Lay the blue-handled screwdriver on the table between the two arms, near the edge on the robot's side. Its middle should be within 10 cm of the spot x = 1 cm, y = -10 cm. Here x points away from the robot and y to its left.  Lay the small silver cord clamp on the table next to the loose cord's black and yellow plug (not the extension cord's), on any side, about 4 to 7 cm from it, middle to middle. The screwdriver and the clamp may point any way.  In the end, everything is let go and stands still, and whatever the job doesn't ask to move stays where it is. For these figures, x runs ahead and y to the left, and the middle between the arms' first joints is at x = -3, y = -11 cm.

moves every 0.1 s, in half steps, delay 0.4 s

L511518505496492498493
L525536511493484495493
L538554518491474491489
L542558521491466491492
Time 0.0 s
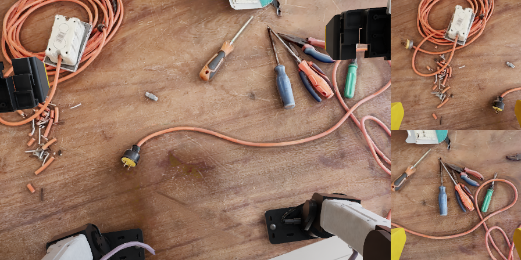C577 R560630318495588546600501509094 L424626299492587548599503511094

L536556516491462491500
L534558518491458491492
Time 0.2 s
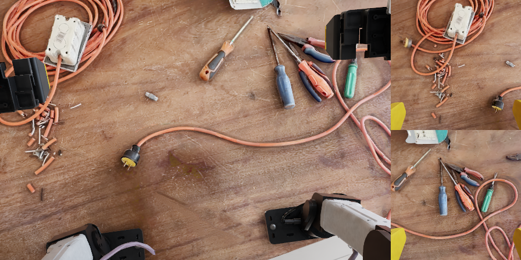C577 R560630318495588546600501509094 L425628299493588547599502512089

L534562522489456491492
L536562522489458491500
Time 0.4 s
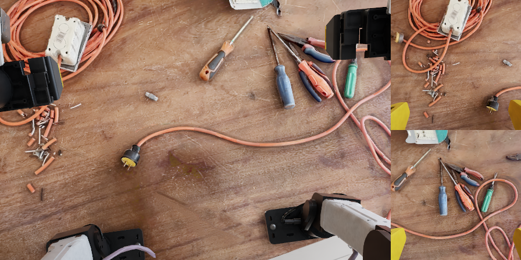C577 R560630318495588546600501509094 L429633300493590543599501515082

L536562522489458491492
L538562522491458491492
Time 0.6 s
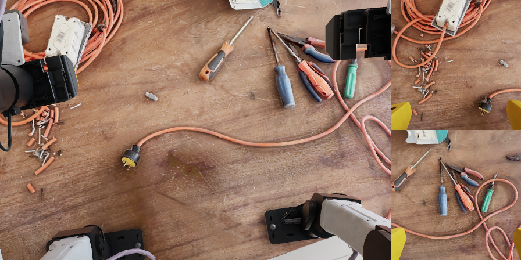C577 R560630318495588546600501509094 L433638301492592539597499522078

L538560522491460491500
L540562523489460491493
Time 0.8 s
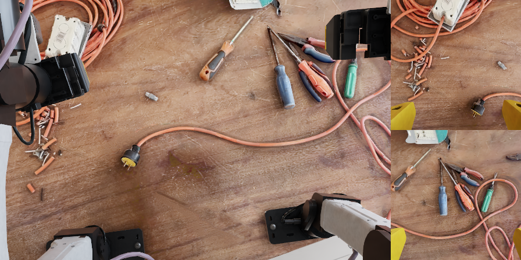C577 R560630318495588546600501509094 L437644303491593535595498530073

L542564523489458491493
L542562523491460493500
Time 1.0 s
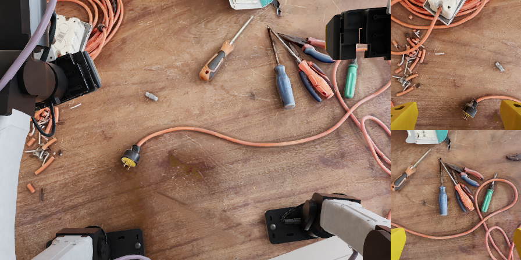C577 R560630318495588546600501509094 L440649305490595530592497538067

L542564521489460493492
L544566521489460491492
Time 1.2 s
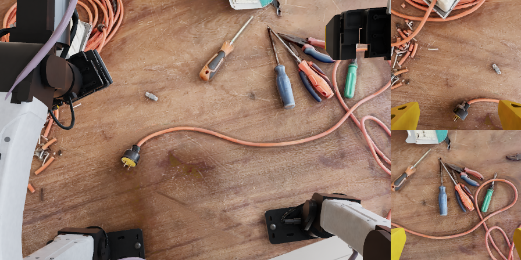C577 R560630318495588546600501509094 L444654306490596526589497546064

L542564521491462491500
L546566519489462491492
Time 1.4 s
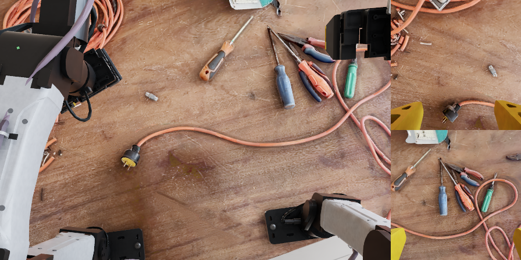C577 R560630318495588546600501509094 L447660308490597521584497553059

L550566520489462489492
L550564520489462489500
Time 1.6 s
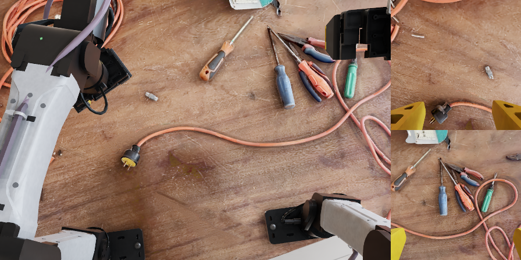C577 R560630318495588546600501509094 L451665309490598517580497561054

L550560520489464489500
L548552522491466489500
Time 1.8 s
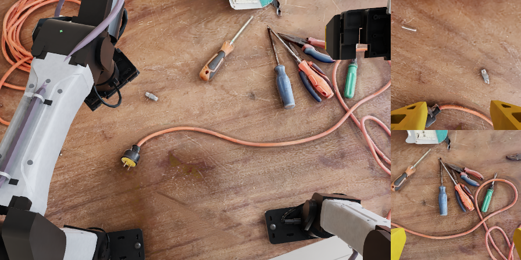C577 R560630318495588546600501509094 L454671311490599513574498567050

L546542523495470489500
L541528527499474490500
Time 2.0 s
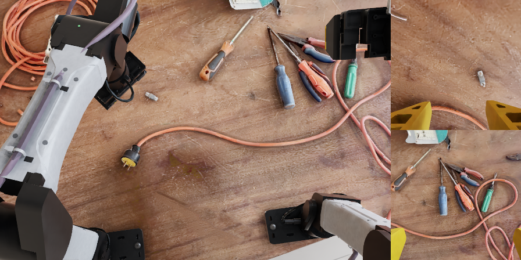C577 R560630318495588546600501509094 L457676312491599508568500573045

L535514528501480490500
L531508528503484490500
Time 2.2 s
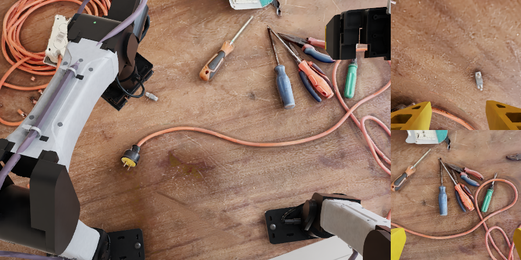C577 R560630318495588546600501509094 L460682313492600503562503579045

L529508525503486492500
L530508523503488492500
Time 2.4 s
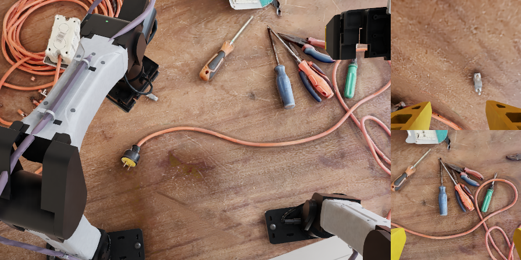C577 R560630318495588546600501509094 L462686313493600499558505582045

L528506523503490494500
L526506523503490494500
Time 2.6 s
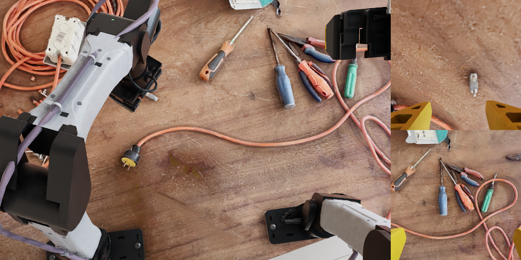C577 R560630318495588546600501509094 L464689313494600498553505584045

L526506523503490494500
L526506523503492494500
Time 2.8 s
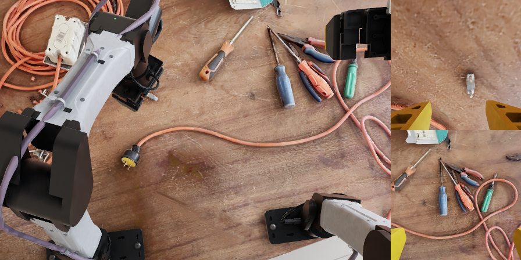C577 R560630318495588546600501509094 L465690314495600497550505586045

L522502521505494494500
L520496520505496494500
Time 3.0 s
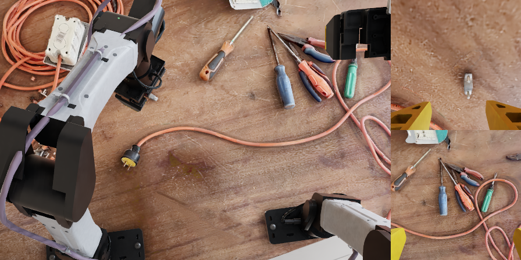C577 R560630318495588546600501509094 L466692314496600496548506587045

L516492518505498494500
L516492518504498496500
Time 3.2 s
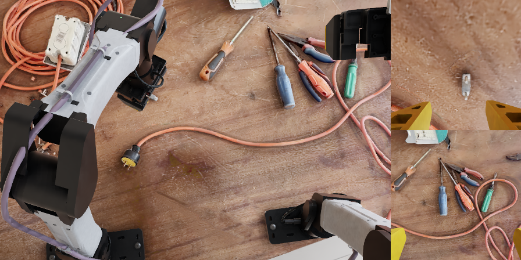C577 R560630318495588546600501509094 L467693315496600495546506588045

L514494518504498496500
L514494518504498496500
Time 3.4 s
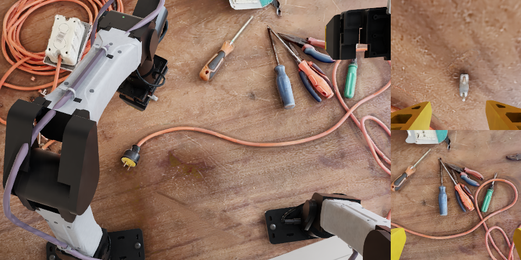C577 R560630318495588546600501509094 L467693315497600494545506589045

L511496511
L507498507
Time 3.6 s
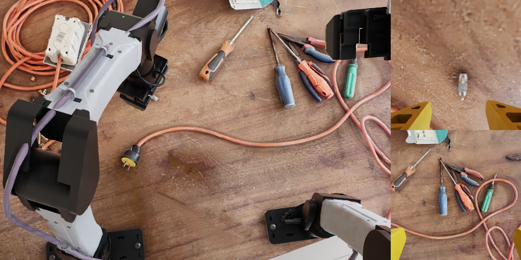C577 R560630318495588546600501509094 L468693315497600495545506589045

L506500505
L502500504
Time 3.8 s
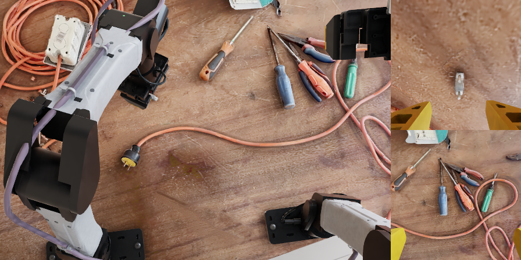C577 R560630318495588546600501509094 L468693316498600495545505589045

hold
hold
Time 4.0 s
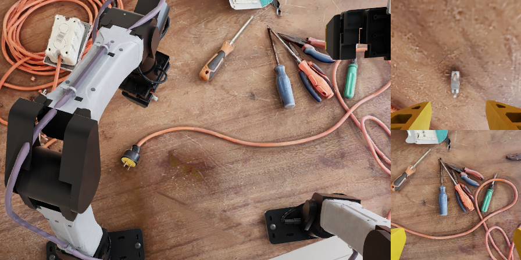C577 R560630318495588546600501509094 L469693317499600496544504590045

hold
L498514496502502500500
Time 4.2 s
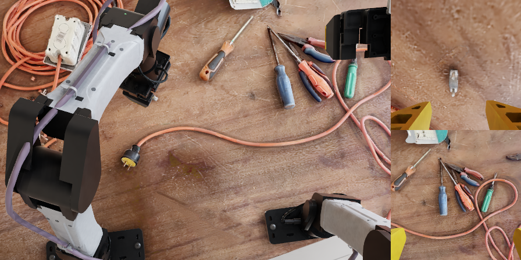C577 R560630318495588546600501509094 L469693317499600496544504590045

L497528492
L492536479496504502500
L489532469492504503500
L491530475494504503500
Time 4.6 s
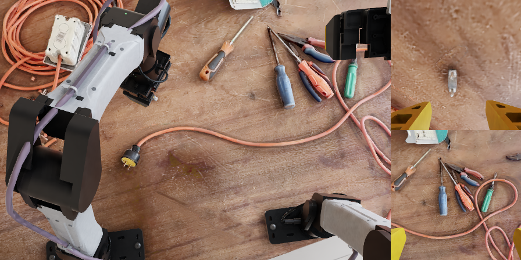C577 R560630318495588546600501509094 L469693317499600496544504590045

L493530477494504503500
L493532477492504503500
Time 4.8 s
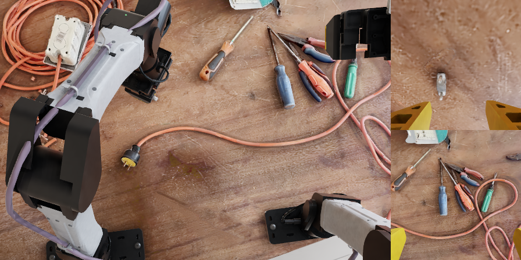C577 R560630318495588546600501509094 L470694319500600500544500590045

L493534477492504503500
L493534477492504503500
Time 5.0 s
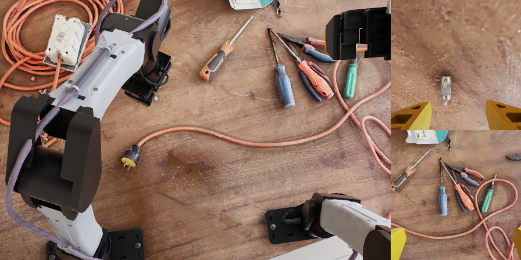C577 R560630318495588546600501509094 L470696319500600500544500590045

L493534475492506503500
L493530475492506503500
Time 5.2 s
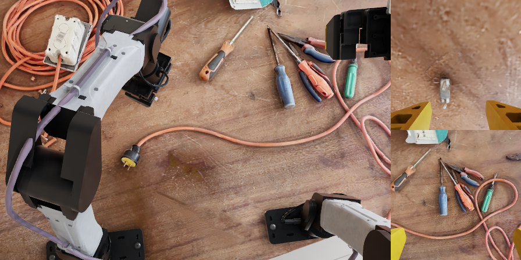C577 R560630318495588546600501509094 L470697319500600500544500590045

L493524475492506503500
L493520475492504503500
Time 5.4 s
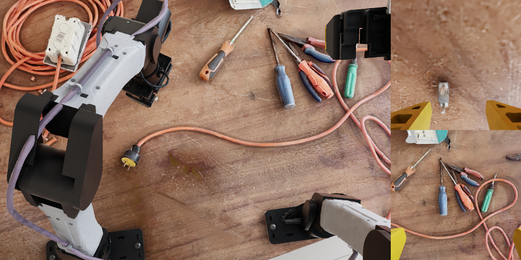C577 R560630318495588546600501509094 L470698319500600500544500590045

L493516477494504503500
L493516477494504503500
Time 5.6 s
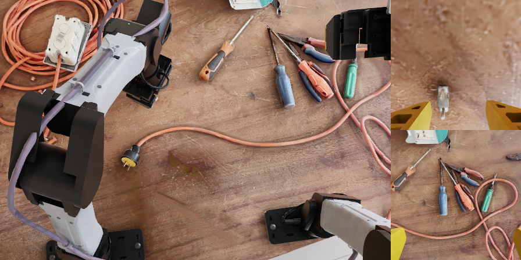C577 R560630318495588546600501509094 L470700319500600500544500590045

L493516477494504503500
L493516477494504503500
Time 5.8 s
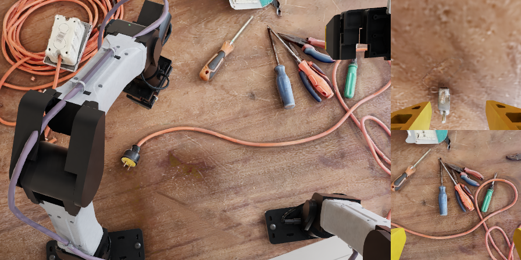C577 R560630318495588546600501509094 L470701319500600500545500590045

L494510483494504501500
L495504491
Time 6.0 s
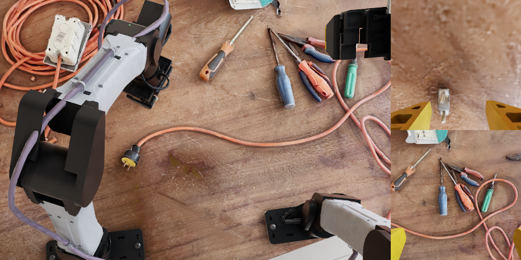C577 R560630318495588546600501509094 L470701319500600500545500590045

L496502496
L496502496
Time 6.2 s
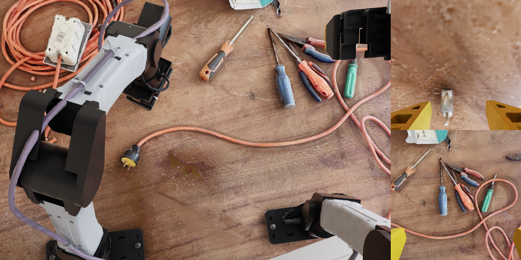C577 R560630318495588546600501509094 L470702317500600498545502589045

L498500498
hold
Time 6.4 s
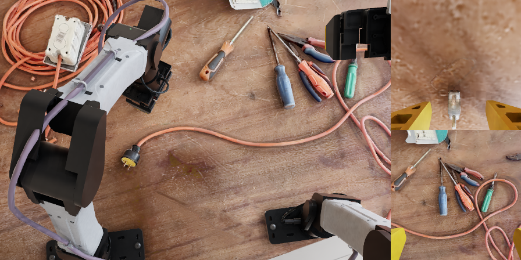C577 R560630318495588546600501509094 L469702316499600497546503589045

hold
L498500500500500500495
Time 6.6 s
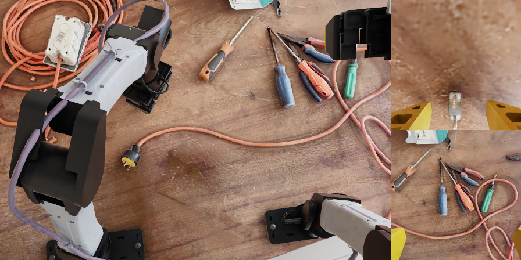C577 R560630318495588546600501509094 L469703316499600497546503589045

L498500500500500500495
L500500500500500500490
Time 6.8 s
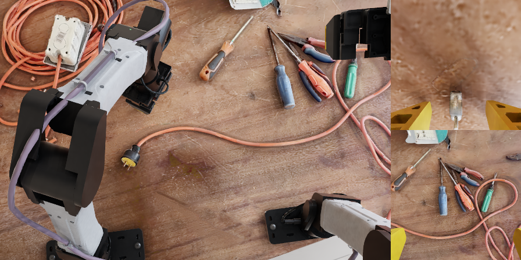C577 R560630318495588546600501509094 L469703316499600497547503588045

L500500500500500500490
L500500500500500500490
L500500500500500500490
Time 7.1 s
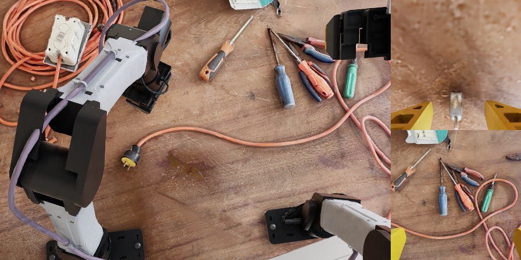C577 R560630318495588546600501509094 L469703316499600497547503588042

L500500500500500500490
L500500500500500500490
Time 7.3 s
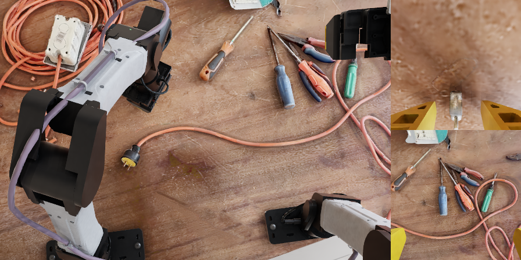C577 R560630318495588546600501509094 L469703316499600497547503588034

L500500500500500500490
L500500500500500500491
